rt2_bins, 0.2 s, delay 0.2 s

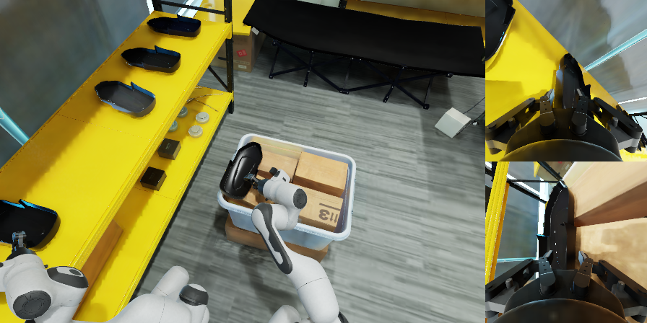R 519 25 584, 40 66 -64, -4 -68 -73, 55. L -61 609 830, 35 81 -46, 72 9 69, 48. Camera -130 -145 1715, 54 18 -82, 31 -95 0

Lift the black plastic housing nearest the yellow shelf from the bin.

0 128 128 128 127 128 128 209 128 112 150 128 128 128 113
